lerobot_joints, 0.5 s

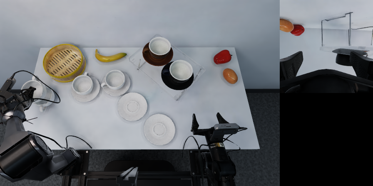R joints 1 1 3 2 19 -4, 180 -291 144, 95 2 -31, -4 100 -4, 99. L joints 40 82 -45 -1 25 -24, 259 520 129, 38 38 -84, -87 46 -19, 8. Camera -6 -1 881, 37 0 -93, 0 -100 0
{"right_j1.pos": 1.4, "right_j2.pos": 0.9, "right_j3.pos": 2.6, "right_j4.pos": 2.2, "right_j5.pos": 18.9, "right_j6.pos": -4.5, "right_grip.pos": 100, "left_j1.pos": 40.4, "left_j2.pos": 82.0, "left_j3.pos": -44.9, "left_j4.pos": -1.3, "left_j5.pos": 25.4, "left_j6.pos": -23.9, "left_grip.pos": 8}

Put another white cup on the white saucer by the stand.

{"right_j1.pos": 1.4, "right_j2.pos": 0.9, "right_j3.pos": 2.6, "right_j4.pos": 2.2, "right_j5.pos": 18.9, "right_j6.pos": -4.5, "right_grip.pos": 100, "left_j1.pos": 38.5, "left_j2.pos": 80.3, "left_j3.pos": -44.5, "left_j4.pos": 1.8, "left_j5.pos": 25.7, "left_j6.pos": -26.9, "left_grip.pos": 0}
